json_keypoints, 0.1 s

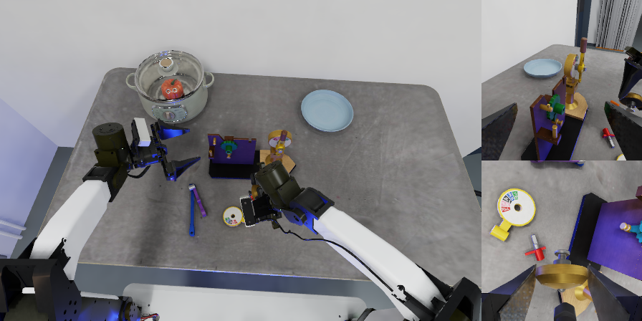R 319 -18 142, 39 34 -86, 83 26 49, 50. L 405 162 233, 42 -89 -20, -90 -43 2, 88. Camera 67 23 820, 46 1 -89, 5 -100 1
{"right": {"points": [271.4, -58.9, 244.9, 289.5, -27.6, 125.3, 347.6, -9.4, 159.2]}, "left": {"points": [355.5, 268.1, 256.7, 356.6, 138.5, 233.9, 454.0, 184.5, 231.8]}}

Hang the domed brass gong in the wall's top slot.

{"right": {"points": [278.4, -51.3, 251.0, 323.4, -13.9, 145.2, 347.9, -12.2, 160.1]}, "left": {"points": [355.5, 268.1, 256.4, 356.3, 138.5, 233.8, 454.1, 184.6, 231.4]}}
